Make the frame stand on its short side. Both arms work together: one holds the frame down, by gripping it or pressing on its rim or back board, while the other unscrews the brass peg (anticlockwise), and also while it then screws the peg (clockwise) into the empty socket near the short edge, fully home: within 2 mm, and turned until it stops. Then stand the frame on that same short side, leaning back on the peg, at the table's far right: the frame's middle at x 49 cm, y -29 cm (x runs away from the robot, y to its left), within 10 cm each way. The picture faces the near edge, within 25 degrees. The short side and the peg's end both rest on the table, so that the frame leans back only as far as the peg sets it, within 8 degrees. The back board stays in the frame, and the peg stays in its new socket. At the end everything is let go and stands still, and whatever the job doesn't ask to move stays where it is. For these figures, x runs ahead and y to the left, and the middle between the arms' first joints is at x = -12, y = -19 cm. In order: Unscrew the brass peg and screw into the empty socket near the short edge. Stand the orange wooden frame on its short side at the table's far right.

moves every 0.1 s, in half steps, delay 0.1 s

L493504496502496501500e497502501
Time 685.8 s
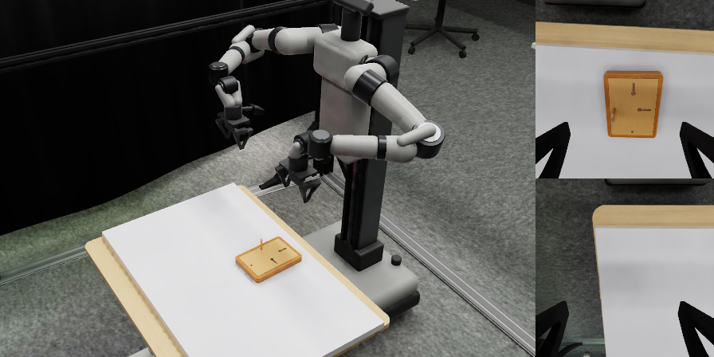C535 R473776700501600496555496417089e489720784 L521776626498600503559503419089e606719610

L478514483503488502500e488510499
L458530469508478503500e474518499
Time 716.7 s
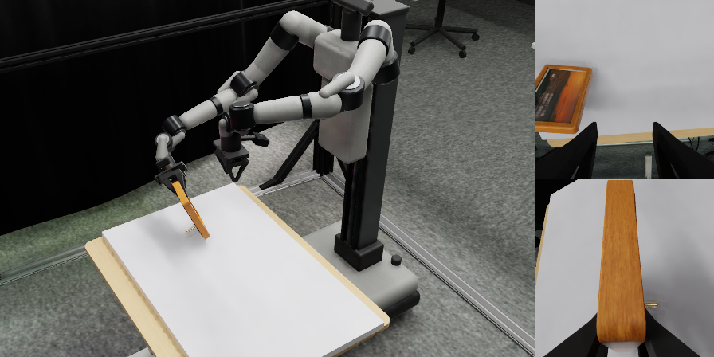C535 R435792644548550428413537467020e482737731 L475753614499600500545500411044e551687618

R499512502
R504508498
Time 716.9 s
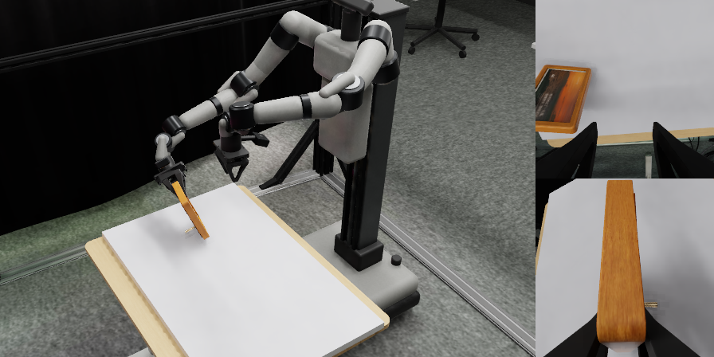C535 R435793645548550428413536467020e481737731 L475753614499600500545500411044e551687618

R503504495
R502506494e496488488
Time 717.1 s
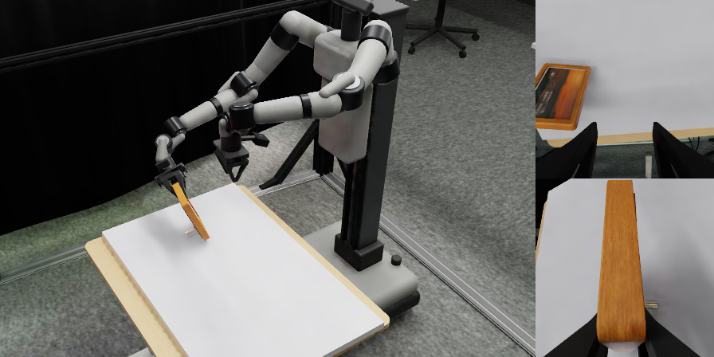C535 R435794646548550428413537468020e482737730 L475753614499600500545500411044e551687618

R501510496e496486485
R501504496
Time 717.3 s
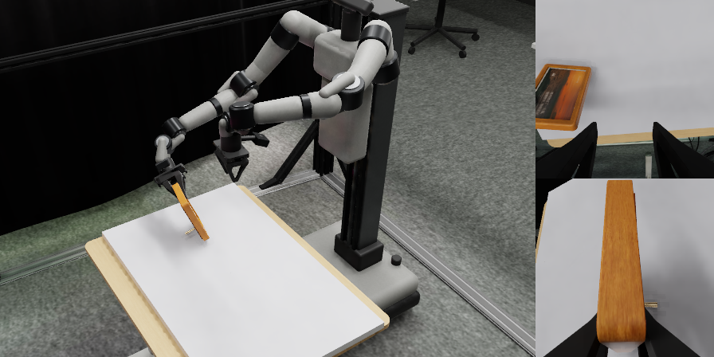C535 R435795645548550428413536467020e481736729 L475753614499600500545500411044e551687618

R506504492
R504508491
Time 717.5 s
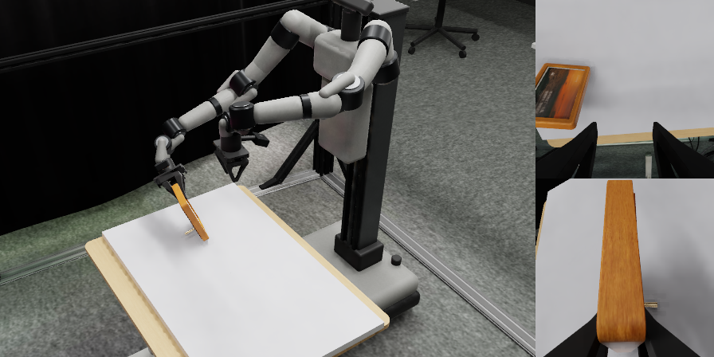C535 R434795646548550428413537468020e481735729 L475753614499600500545500411044e551687618

R504512493
R503512495
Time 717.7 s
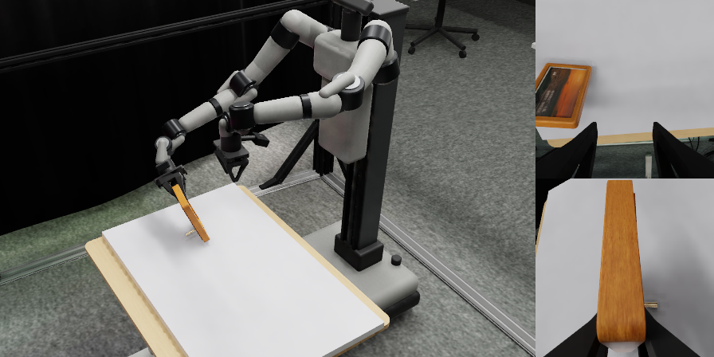C535 R435797645548550428413537467020e481735728 L475753614499600500545500411044e551687618

R499510497e498490482
R501510496
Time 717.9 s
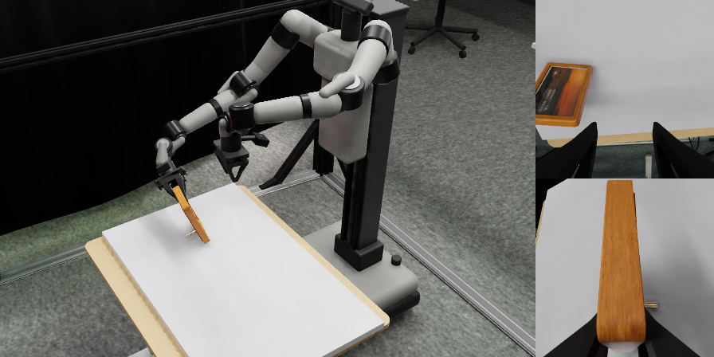C535 R435797645548549428413536467020e481735727 L475753614499600500545500411044e551687618

R500500500
R500500500
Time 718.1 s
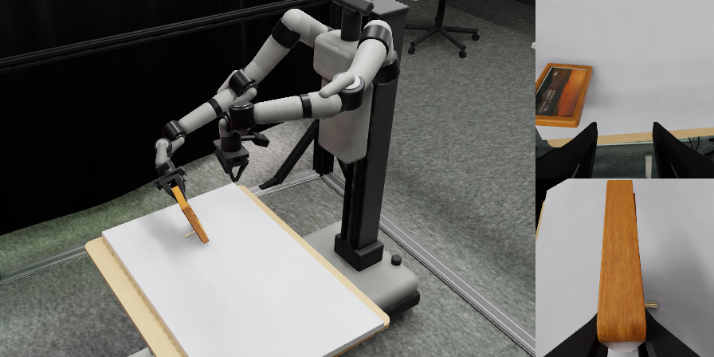C535 R434797645548549427413536467020e481734726 L475753614499600500545500411044e551687618

hold
R502506501
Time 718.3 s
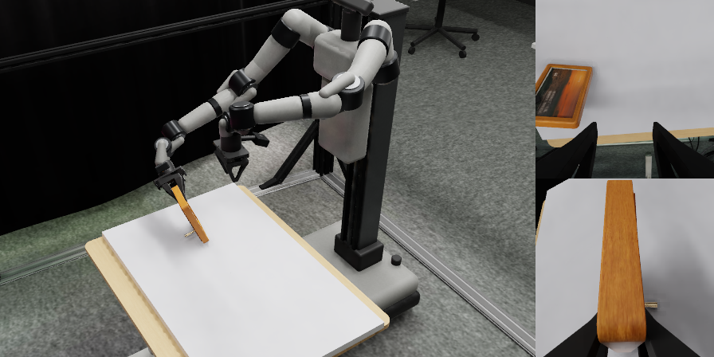C535 R434797645548549428413536467020e480733726 L475753614499600500545500411044e551687618

hold
R501502498500500500531
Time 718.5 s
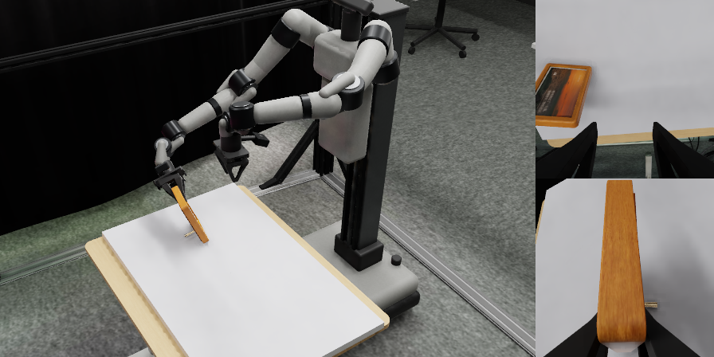C535 R434797645548550428413537467020e480733726 L475753614499600500545500411044e551687618

R501504498500500500531
R501502498500500500526
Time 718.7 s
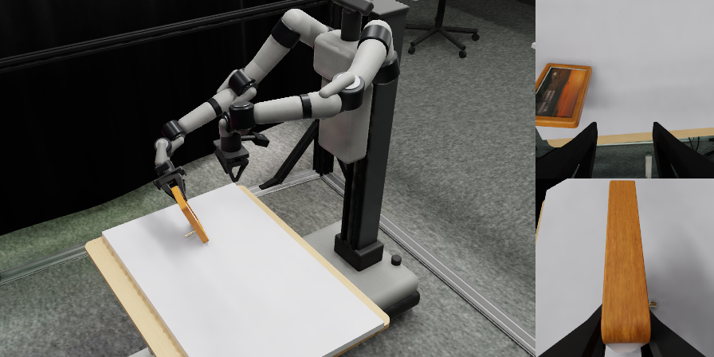C535 R434797645548549427413536467034e480733726 L475753614499600500545500411044e551687618

R502504504500500500507
R502506504
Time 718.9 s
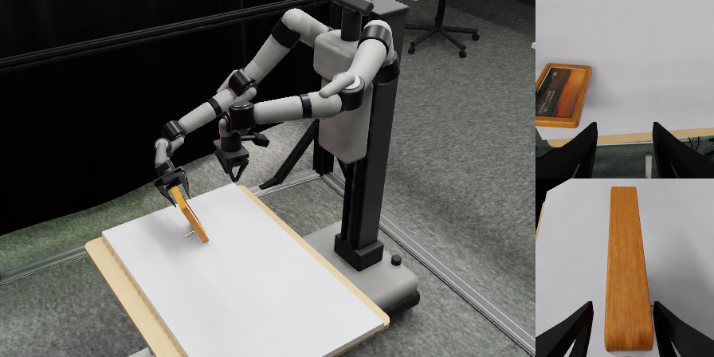C535 R434796644548549427413536467049e480733725 L475753614499600500545500411044e551687618

R501504503
R503506502
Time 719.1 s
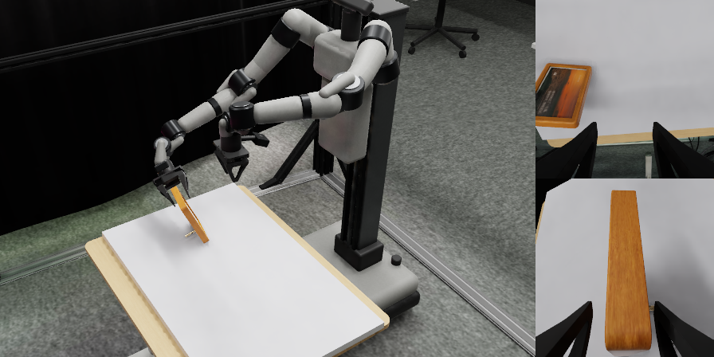C535 R434796645548549427413535467049e480733725 L475753614499600500545500411044e551687618

R497498508
R492490512
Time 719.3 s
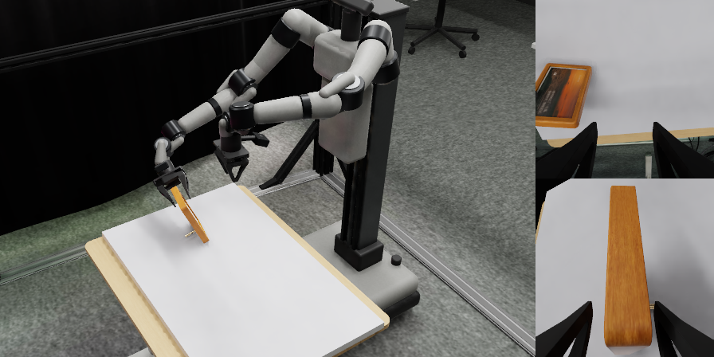C535 R434797645548549427413536467049e480733725 L475753614499600500545500411044e551687618

R483476525
R477466535
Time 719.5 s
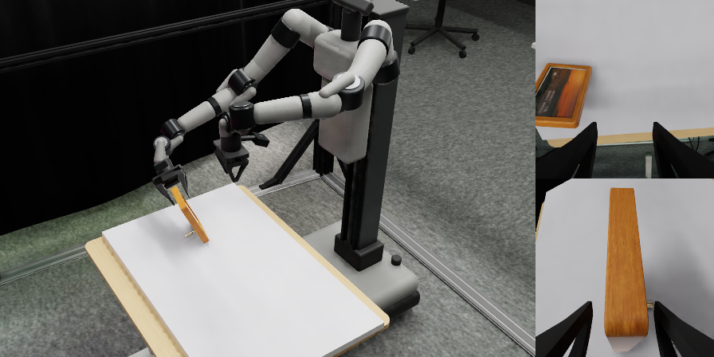C535 R433795646547549427412535467049e480733727 L475753614499600500545500411044e551687618

R468460544
R467458545
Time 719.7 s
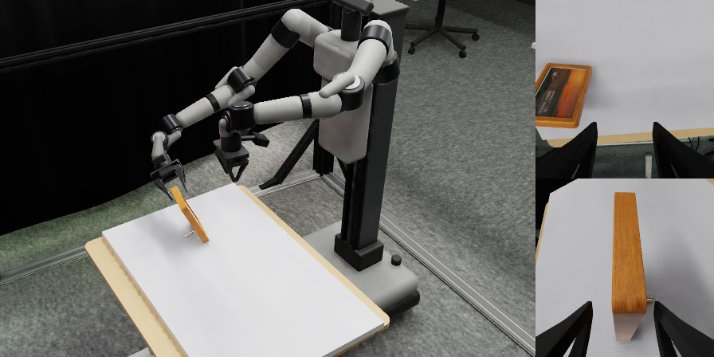C535 R430792650548549427413536467049e479732730 L475753614499600500545500411044e551687618

R471456536
R475460529
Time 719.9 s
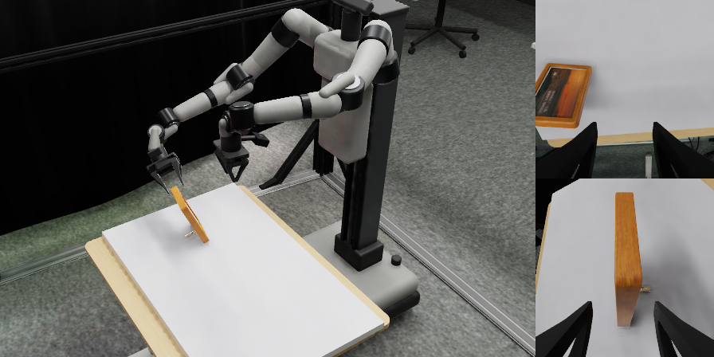C535 R427788654547549427413536467049e478731733 L475753614499600500545500411044e551687618

R487476515e490478508
R495488504e493484500
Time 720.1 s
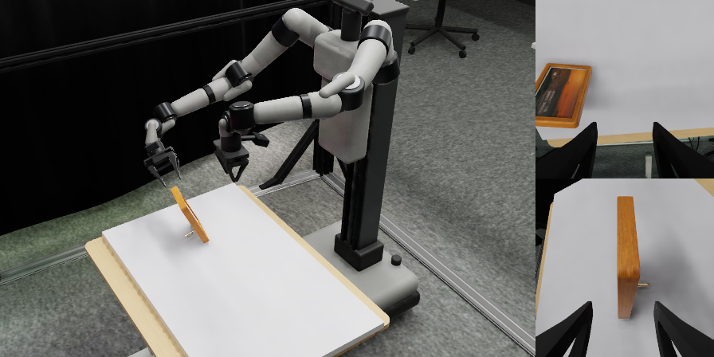C535 R426786657547549427413536467049e477730734 L475753614499600500545500411044e551687618

R498496499
R497496498
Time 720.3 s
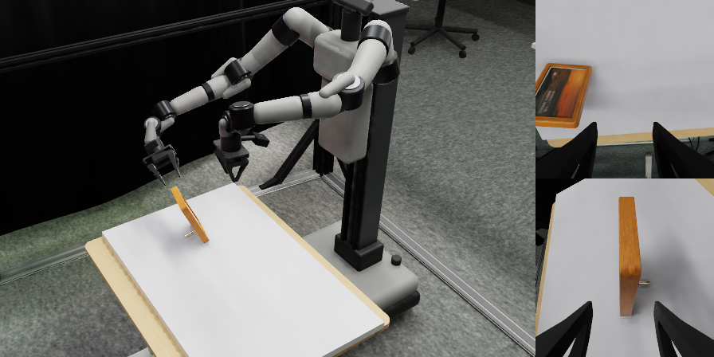C535 R425785658548549427413536467049e477728735 L475753614499600500545500411044e551687618

R497496498
R498494496
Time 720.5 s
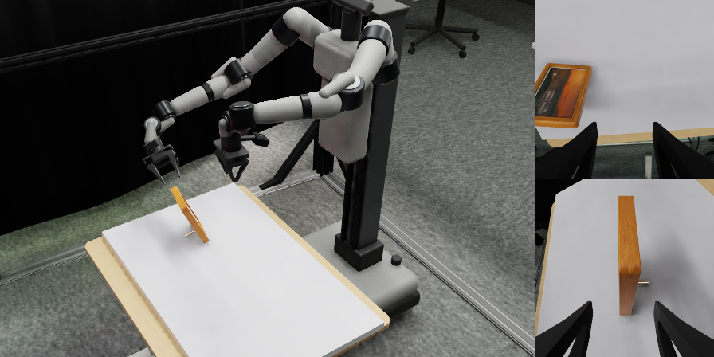C535 R425785658548549427413537467049e476728735 L475753614499600500545500411044e551687618

R498494496
hold
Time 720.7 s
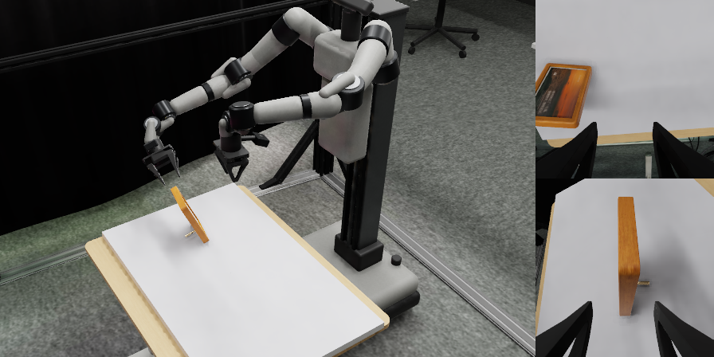C535 R425785658548549427413536467049e476727735 L475753614499600500545500411044e551687618

hold
hold
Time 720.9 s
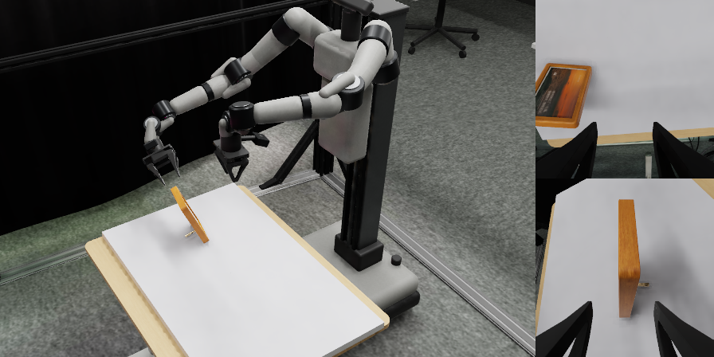C535 R425784657548549427413536467049e476727734 L475753614499600500545500411044e551687618

hold
hold
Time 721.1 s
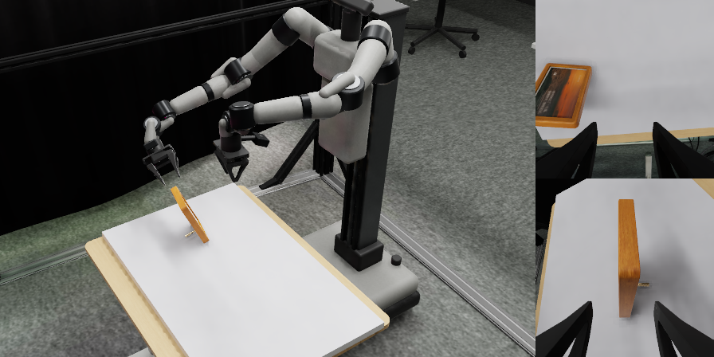C535 R425784657548549427413536467049e476727734 L475753614499600500545500411044e551687618

hold
hold
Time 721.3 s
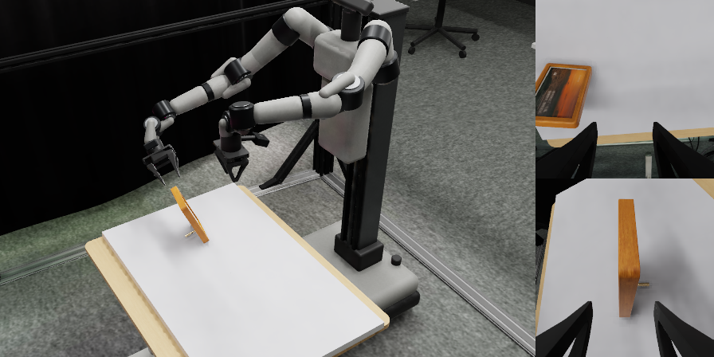C535 R425784657548549427413536467050e476727734 L475753614499600500545500411044e551687618

hold
hold
